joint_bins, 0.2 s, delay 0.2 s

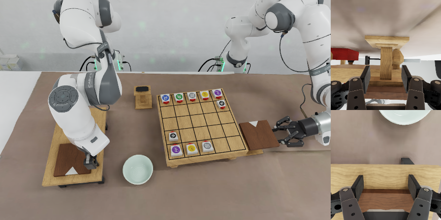R joints 10 37 -3 -67 2 104 -88, 726 -296 131, -1 -1 -100, 99 11 -1, 71. L joints 0 33 24 -103 -72 85 -43, 605 426 68, 13 -92 -37, 99 15 -3, 51. Camera 1052 -54 873, -59 1 -81, 0 100 2

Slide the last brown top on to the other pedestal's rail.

128 128 128 128 128 127 128 204 128 128 128 128 128 128 128 150
